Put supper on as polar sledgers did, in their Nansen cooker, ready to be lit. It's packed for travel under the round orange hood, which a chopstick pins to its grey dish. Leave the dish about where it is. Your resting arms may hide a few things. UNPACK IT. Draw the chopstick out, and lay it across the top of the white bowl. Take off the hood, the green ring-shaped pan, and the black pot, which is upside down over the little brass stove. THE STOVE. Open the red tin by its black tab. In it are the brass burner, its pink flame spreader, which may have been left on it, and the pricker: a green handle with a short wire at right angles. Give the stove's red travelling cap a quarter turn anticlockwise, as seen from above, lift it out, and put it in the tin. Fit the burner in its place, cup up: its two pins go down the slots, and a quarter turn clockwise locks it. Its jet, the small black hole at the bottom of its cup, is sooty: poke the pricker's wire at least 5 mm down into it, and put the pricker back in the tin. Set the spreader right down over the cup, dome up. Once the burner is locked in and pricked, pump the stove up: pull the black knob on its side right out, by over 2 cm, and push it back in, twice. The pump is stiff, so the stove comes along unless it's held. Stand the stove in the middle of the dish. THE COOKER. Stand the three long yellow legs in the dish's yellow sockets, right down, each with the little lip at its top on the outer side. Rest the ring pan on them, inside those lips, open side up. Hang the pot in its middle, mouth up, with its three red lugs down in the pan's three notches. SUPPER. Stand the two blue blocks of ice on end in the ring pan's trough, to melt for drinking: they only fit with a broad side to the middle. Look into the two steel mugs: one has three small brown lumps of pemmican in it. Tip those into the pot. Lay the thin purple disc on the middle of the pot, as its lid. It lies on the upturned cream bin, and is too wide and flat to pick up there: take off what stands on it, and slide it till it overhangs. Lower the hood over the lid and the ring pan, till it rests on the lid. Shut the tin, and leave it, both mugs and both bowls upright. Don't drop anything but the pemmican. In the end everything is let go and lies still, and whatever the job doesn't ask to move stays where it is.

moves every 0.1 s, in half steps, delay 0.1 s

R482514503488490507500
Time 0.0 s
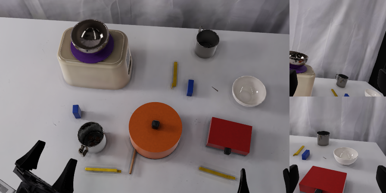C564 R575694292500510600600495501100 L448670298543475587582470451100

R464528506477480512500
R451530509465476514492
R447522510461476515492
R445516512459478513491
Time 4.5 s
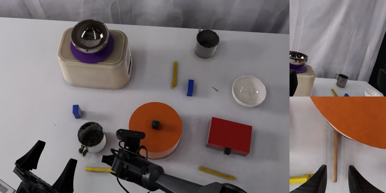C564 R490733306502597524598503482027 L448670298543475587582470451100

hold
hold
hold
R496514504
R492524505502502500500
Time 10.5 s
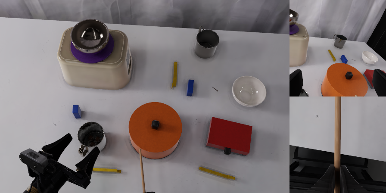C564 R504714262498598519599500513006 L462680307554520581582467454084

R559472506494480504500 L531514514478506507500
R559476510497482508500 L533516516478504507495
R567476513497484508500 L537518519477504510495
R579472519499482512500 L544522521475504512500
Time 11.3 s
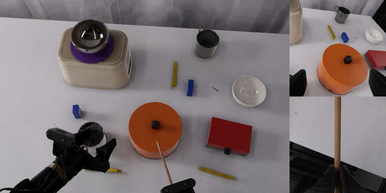C564 R526707268486598517595508529006 L473687314553547570584466458074

R556484520505494512500 L535520518483500513500
R554488522507500510500 L537522519483500513493
R560490530509504509500 L544526525481498517493
R571488537511508509500 L552528530479498519500
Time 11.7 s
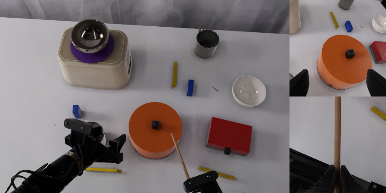C564 R537705273482596522595512529006 L479692318548560564588470462068

R552490527509506507500 L540522521485498515500
R550492529508508503500 L544528525485498517492
R556492534508514501500 L554534530485496521492
R567492542510516499500 L565540536484492525500
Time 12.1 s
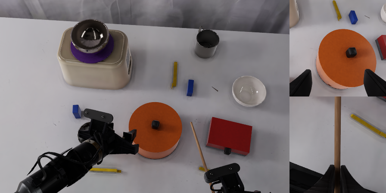C564 R547704279482594527597512522006 L487697322540570559591476466060

R569494543506516498500 L567540538488490525492
R567496545504516496500 L567542540490486525492
R565496546502514496500 L565542540494486524500
R545492537504510498500 L546530529495488518500
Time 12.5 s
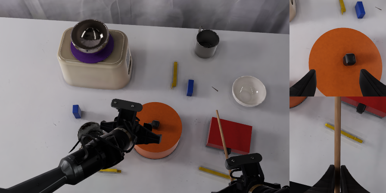C564 R560703286489594531599508511006 L498704329526579556595488473053

R543494543500506498500 L540530525499488516493
R548494551498504496500 L540534525503488514493
R558494560496504496500 L546540527503486516500
R543494549 L535532520503490512500
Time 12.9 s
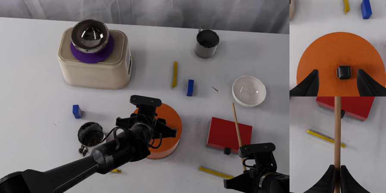C564 R569703292494596528600504506006 L505710334515580558598496479046

R544498551496498498500 L519516511503494508500
R548500557496494500500 L506504504
R557502566494492500500
R542500551498492500500
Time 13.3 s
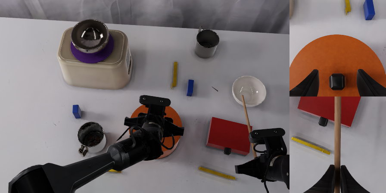C564 R577705300495597522600503507006 L507712335512580559598499481046

R540504555498488502500
R542506561498484502500
R549510573498482502500
R536506558500486502500
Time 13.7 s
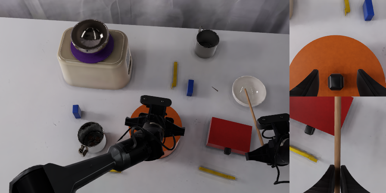C564 R585707309494598517599504515006 L508712335512580559598500481046

R536508558502482504500
R539512566504478504500
R543516575504474504500
R532510558504482502500
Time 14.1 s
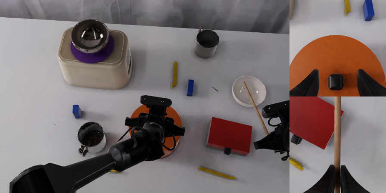C564 R591710318491599514597505526006 L508712335512580559598500481046

R530512560506480502500
R533516568506478502500
R538522580508472503500
R528514560508480503500
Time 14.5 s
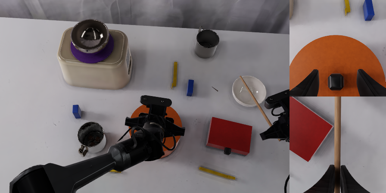C564 R596714328489599513592506538006 L508712335512580559598500481046

R526516560510480501500
R527518566510478501500
R529520572510476501500
R526516562510478501500
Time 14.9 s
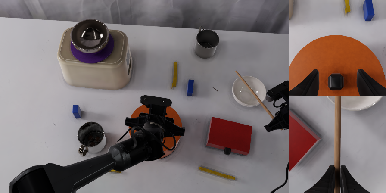C564 R600719337486598513587505549006 L508712335512580559598500481046

R520514551510484501500
R515512541510488501500
R512512535508490501500
R512508531508492501500
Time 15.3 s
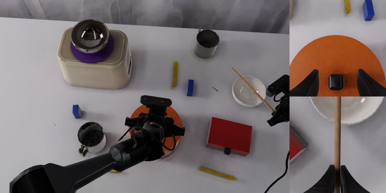C564 R603723344485598514582504557006 L508712335512580559598500481046

R510504527508494501500
R510502523508496501500
R508502524508496501500
R510502523508496501500
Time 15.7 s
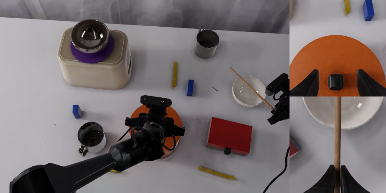C564 R604725346485598515580504560006 L508712335512580559598500481046

R510502523508496501500
R507498520506498502500
R505494514506500502500
R505492510506500502500
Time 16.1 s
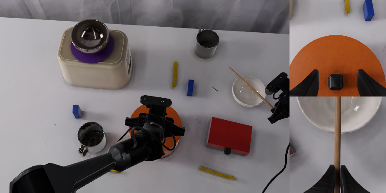C564 R604726348484598515578503562006 L508712335512580559598500481046

R503492510
R503492510506502502500
R503492508506502502500
R503492508
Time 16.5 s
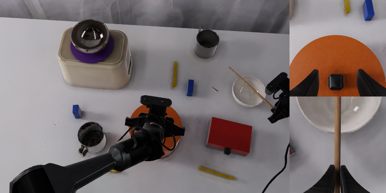C564 R604726348485598515578503562006 L508712335512580559598500481046

R503492508
R502492506
R502492506
R502492506
R502492506
R502492506
R502492506
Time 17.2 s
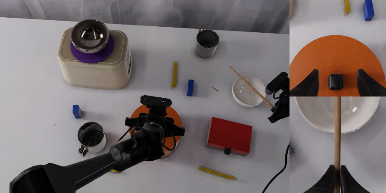C564 R605726348484597516579502562006 L508712335512580559598500481046

R500494504
R500494504
R500494504
R500494502
R500494502
R500494502
R500494502
R500494502
R500494502
R500496502
R500496502
R500496502
R500496502
R500496502
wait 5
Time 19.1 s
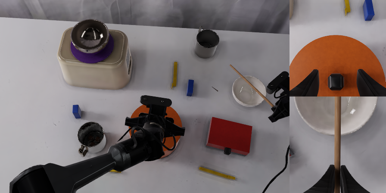C564 R605726349484597518579502562006 L508712335512580559598500481046

hold
R498512496
R493524492
R493534492
R493538492
R494528494
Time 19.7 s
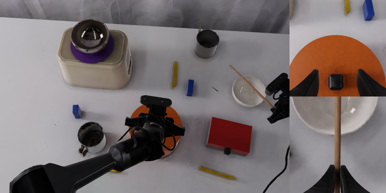C564 R605728349485597519579500561006 L508712335512580559598500481046

R494522494
R493518492494498502500
R493518492494498502500
R493516492494498502518
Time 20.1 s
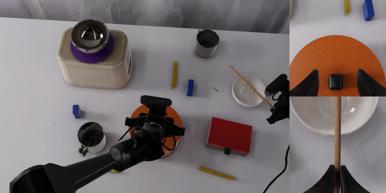C564 R605729349485597520579500561006 L508712335512580559598500481046

R493514492494498502518
R493514492494498502511
R493514492
R493514492
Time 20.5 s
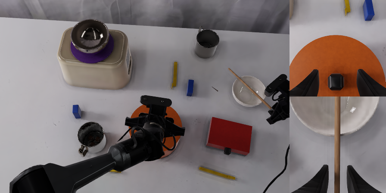C564 R605729349485597520579500561023 L508712335512580559598500481046

R493514492
R494476494
R496438494
R496444494
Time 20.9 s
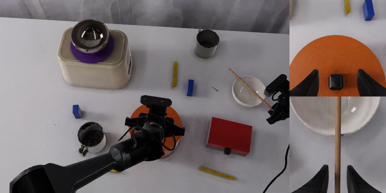C564 R604727349483597518578502562023 L508712335512580559598500481046

R498460494
R500484494
R502494494
R502494496
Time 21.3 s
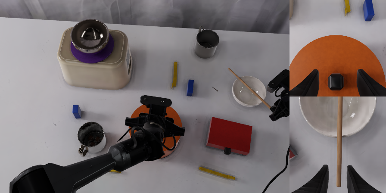C564 R604723349483597518578502562023 L508712335512580559598500481046

R502494496
R502494496
R502494496
R500494498
R500496500
hold
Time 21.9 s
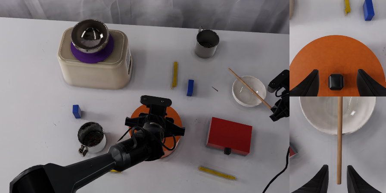C564 R604722348484597517579502562023 L508712335512580559598500481046

hold
L498522500
L496538500500502500500
L494550498
L498548500
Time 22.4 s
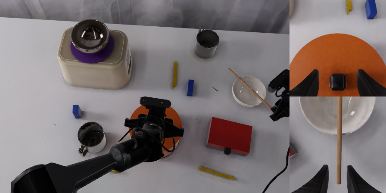C564 R604722348484597517579502562023 L507716335511580559598501481046

L500538500
L500530502
L500520500
L500512500
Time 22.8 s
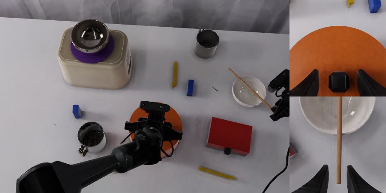C564 R604722348484597518579502562023 L507721335511580559598501481046

L500508500
L500506500
L498506500498502498460
L498506500498502498460
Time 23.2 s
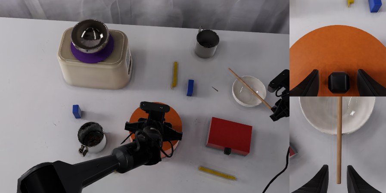C564 R604722348484597518579502562023 L507721335511580559598501481031

L500504500498502498469
L500504498498502498477
L500506498498502498477
L500504498498502498477
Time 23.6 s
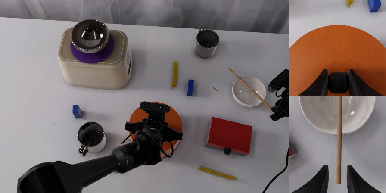C564 R604722348484597518579502562023 L507721335511580559598501481024

L500490498
L500476498
L500478498
L500480498
L500482500
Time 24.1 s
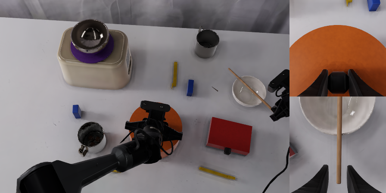C564 R604722348484597518579502562023 L507721335512581558598501479024

L500482500
L498482500
L498482500
L498482500
L500482500
L500482500
L500486500
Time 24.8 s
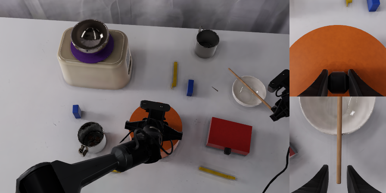C564 R604722348484597518579502562023 L507720335512581558598500480024

L500488500
L500488500
L500488500
L500488500
L500490500
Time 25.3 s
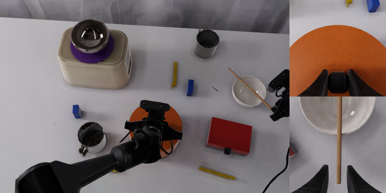C564 R604722348484597518579502562023 L507719335512581558598500480024

L500494502
hold
hold
hold
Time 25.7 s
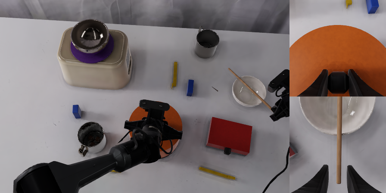C564 R604722348484597518579502562023 L507719335512580558598500480024

L500462502
L500422500
L498394500
L498384500
L478394500500504502490
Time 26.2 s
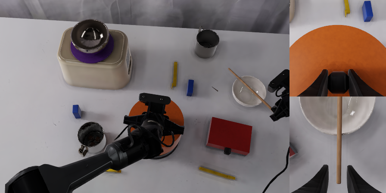C564 R604722348484597518579502562023 L507704335512580558598499481024

L458404499496508504490
L434436499494510506490
L420464499492512507490
L414484500492514507490
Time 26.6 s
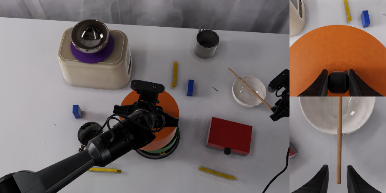C564 R604722348484597518579502562023 L498690334514582555597500476024

L442498500494512504490
L444502500496510502490
L436500500496510500490
L426500501496512500490
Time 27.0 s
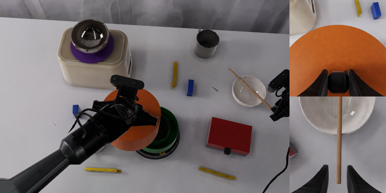C564 R604722348484597518579502562023 L486690333514585550596501471024

L448498506500508500490
L448500506502508498490
L440502504502506498490
L426504505500508498490
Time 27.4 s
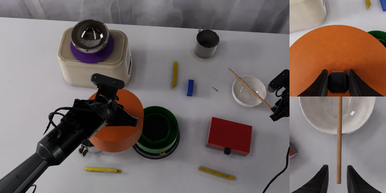C564 R604722348484597518579502562023 L475689333516587548595501467024

L448504506
L448506508
L442508506504500496490
L426508507506500496490
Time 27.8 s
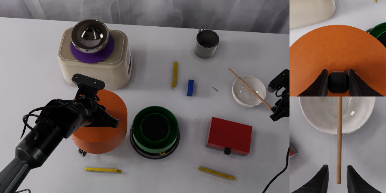C564 R604722348484597518579502562023 L463690332517587546594500466024

L447506510506500498490
L447508510506500498490
L439508510506496496490
L424512509508496495490
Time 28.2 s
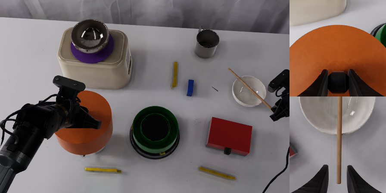C564 R604722348484597518579502562023 L452691332517587546594499467024

L445508510508496497490
L445508510508496499490
L435510511508492497490
L420514509510490497490
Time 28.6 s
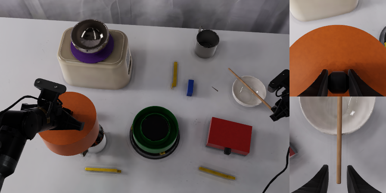C564 R604722348484597518579502562023 L441693332517586548595499469024

L443510510508492499490
L443512510508492499490
L433514511508490499490
L418518510510488499490
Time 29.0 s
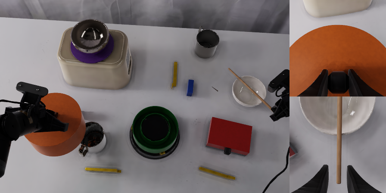C564 R604722348484597518579502562023 L430695331515585551596499473024

L439514510508490499490
L439518510508490499490
L430524509506488500490
L416530508506486500490
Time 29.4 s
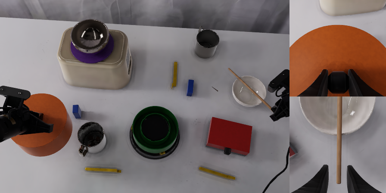C564 R604722348484597518579502562023 L420697331513583555598499478024

L436526508504490500490
L436530508504490500490
L430536509502488500490
L418542506502486498490
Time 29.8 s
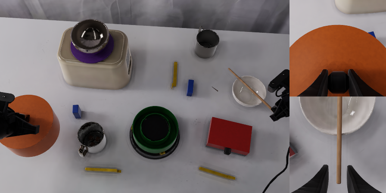C564 R604722348484597518579502562023 L409700332510582557598500482024

L436534506502490498490
L438536504502490498490
L432544505502490498490
L424552503502490498490
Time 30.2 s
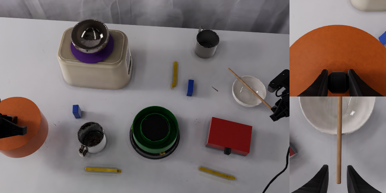C564 R604722348484597518579502562023 L399705332508581558599499486024

L442542502500492498490
L466548502500494498490
L484554503500494498490
L490560503
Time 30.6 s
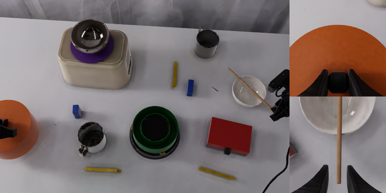C564 R604722348484597518579502562023 L392711332507580559599500488024

L492548501
L494540500
L496536500
L496536500
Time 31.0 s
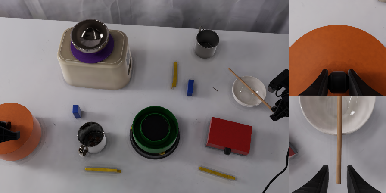C564 R604722348484597518579502562023 L392717332507580560599500489024

L496536498
L496532498498496496490
L498532498498496496490
L498532498498496496490
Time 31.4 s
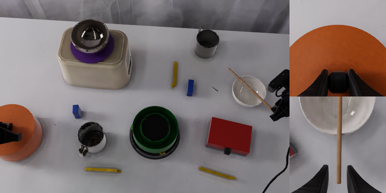C564 R604722348484597518579502562023 L392720332507580560599500489024

L498532498498496496490
L498526496496496496490
L500520496496496496490
L500518496496496496490
